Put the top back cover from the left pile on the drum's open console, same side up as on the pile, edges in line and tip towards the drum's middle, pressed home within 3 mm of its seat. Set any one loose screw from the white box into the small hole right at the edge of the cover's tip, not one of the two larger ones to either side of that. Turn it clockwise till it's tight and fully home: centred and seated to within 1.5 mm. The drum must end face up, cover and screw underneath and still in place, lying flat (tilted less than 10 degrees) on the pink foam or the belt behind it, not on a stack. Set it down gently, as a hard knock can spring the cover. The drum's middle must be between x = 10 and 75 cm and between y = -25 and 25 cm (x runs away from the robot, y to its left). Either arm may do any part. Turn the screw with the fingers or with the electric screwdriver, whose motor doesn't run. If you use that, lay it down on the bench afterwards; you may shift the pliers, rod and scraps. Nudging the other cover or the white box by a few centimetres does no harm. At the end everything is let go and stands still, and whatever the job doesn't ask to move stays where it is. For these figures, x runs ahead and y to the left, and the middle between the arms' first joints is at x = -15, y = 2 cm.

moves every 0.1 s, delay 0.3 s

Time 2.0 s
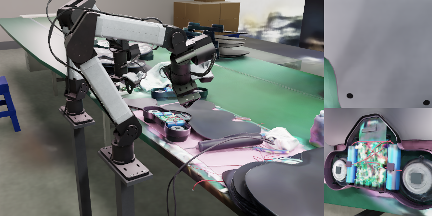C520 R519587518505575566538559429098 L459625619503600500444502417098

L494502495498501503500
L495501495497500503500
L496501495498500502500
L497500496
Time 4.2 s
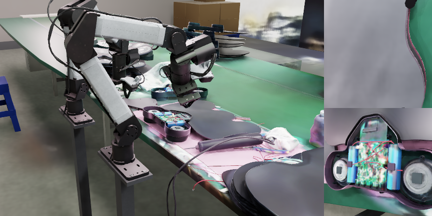C520 R519587518505575566538560429098 L456628615498600496442496419098

L503500502
L502500501
hold
hold
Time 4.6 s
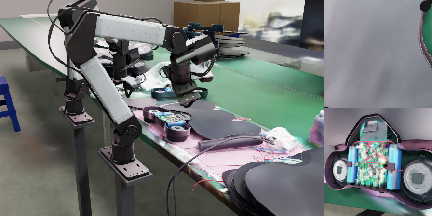C520 R519587518505575566538560429098 L457628616500600498443498418098

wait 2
L501500501
L501502502
L501503502
L501503502
L501502502
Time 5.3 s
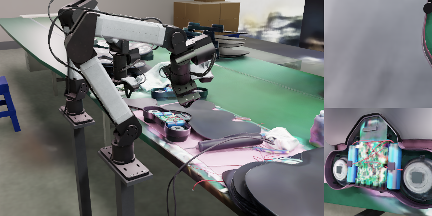C520 R519587518505575566538560429098 L457629616500600498443498418098

L501503501
L501503501
L501503501
L501503501
L501503502
L501502501
L500502501
L500502500
L500502500
L500496500
L500489500
L497487502
L496485504
L496485504
L497485503
L496486502
L496486502
L496486502
L497487501
L498490500
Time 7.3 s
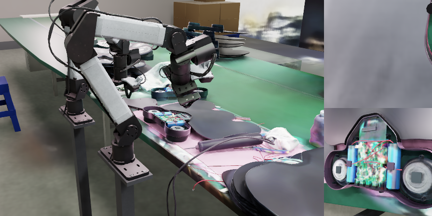C520 R519587518505575565537559429098 L457629616499600498443498418098

L498496498
L498499498
hold
hold
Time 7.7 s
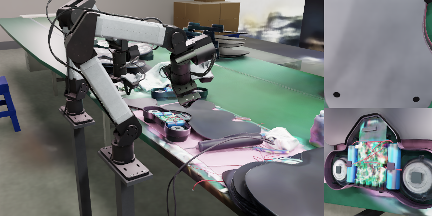C520 R519587518505575565538559429098 L457625617500600499442499418098

hold
hold
L502503500
L504505499
